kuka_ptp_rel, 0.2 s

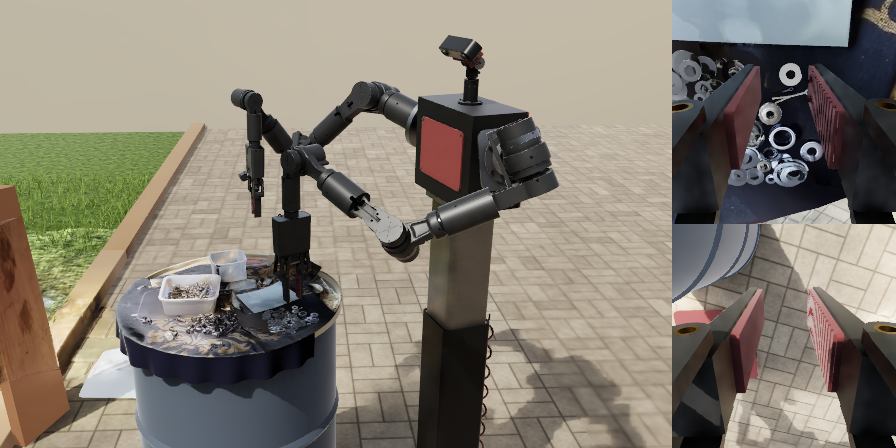R joints -70 60 125 -111 46 141 18, 446 -434 98, 2 1 -100, -1 -100 -1, 27. L joints 17 97 -59 -60 -42 110 11, 480 90 41, 0 -1 -100, -97 -24 0, 29. Camera 937 1676 838, -32 -88 -34, -94 34 0

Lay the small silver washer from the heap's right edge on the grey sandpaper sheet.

R: PTP_REL {A1 -0.46, A2 -1.09, A3 -0.38, A4 -0.09, A5 1.88, A6 -0.64, A7 1.04}
R: GRIP(0.0)
L: PTP_REL {A1 0.02, A2 0.00, A3 0.04, A4 0.03, A5 0.10, A6 -0.17, A7 0.02}
L: GRIP(26.4)
